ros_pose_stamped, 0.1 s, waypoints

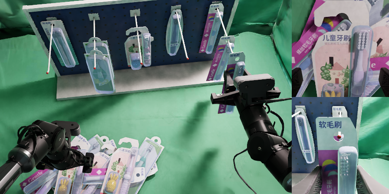R 409 -212 274, 97 11 -22, 11 -99 0, 40. L 231 239 82, 0 0 -100, -8 -100 0, 99. Camera -8 4 908, 49 2 -87, 0 -100 -2
right_pose: {position: {x: 0.4085, y: -0.2116, z: 0.2743}, orientation: {x: -0.781, y: -0.043, z: -0.622, w: 0.035}}
right_gripper: {position: 0.0398}
left_pose: {position: {x: 0.2310, y: 0.2385, z: 0.0817}, orientation: {x: 0.999, y: -0.042, z: 0.002, w: 0.001}}
left_gripper: {position: 0.0987}

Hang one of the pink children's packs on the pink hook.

right_pose: {position: {x: 0.4093, y: -0.2115, z: 0.2752}, orientation: {x: -0.783, y: -0.041, z: -0.619, w: 0.034}}
right_gripper: {position: 0.0286}
left_pose: {position: {x: 0.2287, y: 0.2375, z: 0.0731}, orientation: {x: 0.999, y: -0.042, z: 0.000, w: 0.000}}
left_gripper: {position: 0.0988}
